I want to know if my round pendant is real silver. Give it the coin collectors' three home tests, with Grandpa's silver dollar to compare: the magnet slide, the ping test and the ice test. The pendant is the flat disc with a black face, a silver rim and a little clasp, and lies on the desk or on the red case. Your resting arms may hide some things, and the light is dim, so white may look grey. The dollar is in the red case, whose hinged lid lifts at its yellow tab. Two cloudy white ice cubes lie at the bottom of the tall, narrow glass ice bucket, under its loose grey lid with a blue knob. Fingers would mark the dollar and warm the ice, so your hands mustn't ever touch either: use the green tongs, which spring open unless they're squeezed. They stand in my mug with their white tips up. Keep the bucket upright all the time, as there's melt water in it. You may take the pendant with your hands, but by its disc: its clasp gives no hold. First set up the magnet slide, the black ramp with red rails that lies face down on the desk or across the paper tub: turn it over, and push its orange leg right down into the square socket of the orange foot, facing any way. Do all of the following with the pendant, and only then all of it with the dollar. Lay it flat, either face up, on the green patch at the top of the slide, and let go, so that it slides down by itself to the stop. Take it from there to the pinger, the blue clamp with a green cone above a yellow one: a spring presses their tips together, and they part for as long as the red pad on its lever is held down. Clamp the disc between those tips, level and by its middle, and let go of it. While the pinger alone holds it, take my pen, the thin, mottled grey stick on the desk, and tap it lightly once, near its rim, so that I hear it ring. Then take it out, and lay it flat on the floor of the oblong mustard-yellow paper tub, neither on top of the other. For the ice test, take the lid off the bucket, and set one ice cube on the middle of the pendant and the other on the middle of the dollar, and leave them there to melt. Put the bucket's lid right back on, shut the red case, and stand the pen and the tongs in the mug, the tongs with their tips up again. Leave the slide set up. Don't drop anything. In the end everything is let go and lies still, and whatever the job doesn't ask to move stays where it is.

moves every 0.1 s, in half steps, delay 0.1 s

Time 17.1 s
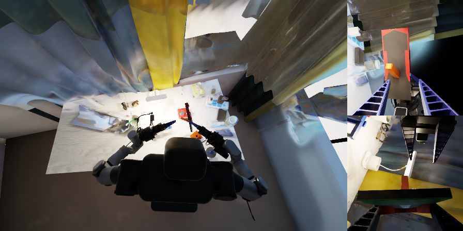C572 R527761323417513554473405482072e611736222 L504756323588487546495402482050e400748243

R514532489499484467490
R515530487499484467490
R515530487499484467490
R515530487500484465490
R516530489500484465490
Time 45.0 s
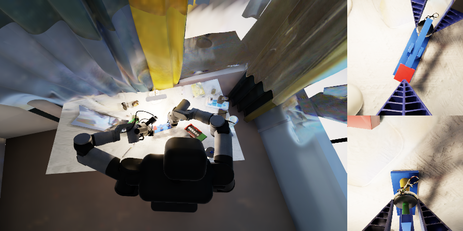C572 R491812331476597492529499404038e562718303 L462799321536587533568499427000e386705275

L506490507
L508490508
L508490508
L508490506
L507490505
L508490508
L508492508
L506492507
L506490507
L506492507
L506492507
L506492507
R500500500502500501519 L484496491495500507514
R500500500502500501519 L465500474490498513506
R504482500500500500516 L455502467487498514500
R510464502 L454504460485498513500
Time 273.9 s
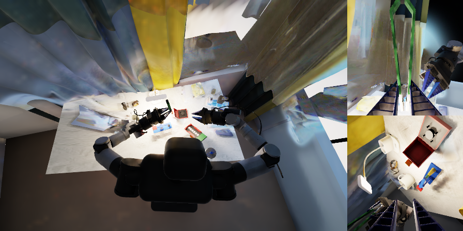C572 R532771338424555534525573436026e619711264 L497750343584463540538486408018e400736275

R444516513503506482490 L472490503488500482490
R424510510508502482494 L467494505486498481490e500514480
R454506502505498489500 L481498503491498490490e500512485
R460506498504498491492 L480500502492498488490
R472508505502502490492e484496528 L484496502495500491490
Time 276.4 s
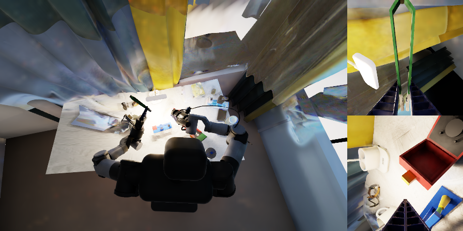C572 R496794346459576551547565440000e589726292 L455748346533444576489418445018e398744255

L452498501478498471490e489498456
L451498503480496470490
L473498501490500483490
L478498501490500487490
L473500501488500482490
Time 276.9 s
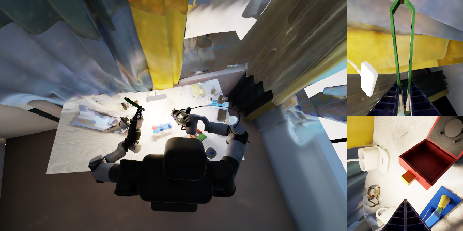C572 R496794346459576550548565440000e589726292 L444748347520451585469414458018e395742248

L476498500488500482490
L482498501491500490490
L487498501493500491490e499498482
L487500501493500491490e501502483
L487500501495498491490
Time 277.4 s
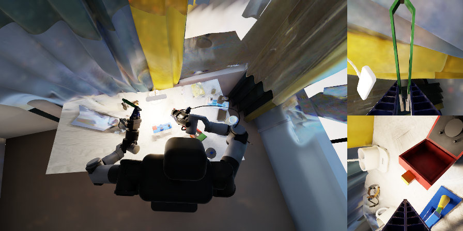C572 R496794346459576550548565440000e589726291 L439748347514457589459416466018e392740245

L488500502495498491490
L491500500495500491490
L491500500494500493490
L488500502496500494490
L493498501
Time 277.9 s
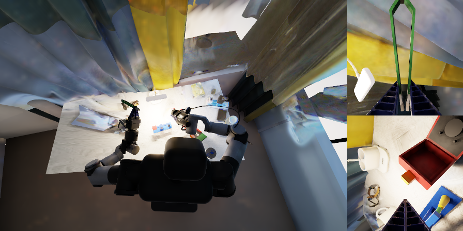C572 R496794346459576550548565440000e589726291 L436749347511461591452417470018e392739243

hold
hold
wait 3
L488504502490500487490
L476508500481498472490
L481510498479500469490
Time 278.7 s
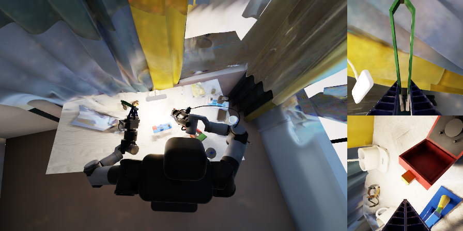C572 R496794346459576550548565440000e589726292 L433750348507465593446420474018e391738242

L487512499479500469490
L491512500479500469490
L494514499480500470490
L494514499480500470490
L494514499479500469490
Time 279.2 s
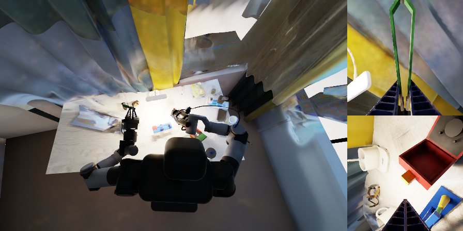C572 R496794346459576550548565440000e589726292 L429754348499484599425435488018e388734238

L494512499480500470490
L494512499480500470490e491484485
L494512499480500470490e490480487
L494512499480500470490
L494514499478500471490
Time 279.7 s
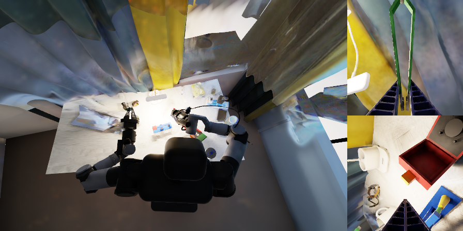C572 R496794346459576550548565440000e589726292 L426759348496505600409458498018e386729236

L494512499479500469490
L496510500482500471490
L496510500484500476490
L498506499488502482490
L500504500491502485490
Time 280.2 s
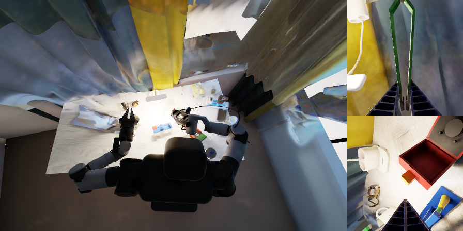C572 R496794346459576550548565440000e589726292 L424763348499523597402483503018e382720237

L498506499489500486490
L498506499489500484490
L500502500494500489490e497490497
L498506499493500491490
L498506499492500488490
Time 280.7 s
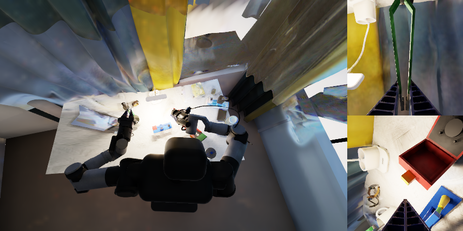C572 R496794346459576550548565440000e589726292 L423765348502531595400495504018e380715238

L500502500494500493490
hold
L504498502
L502498501
hold
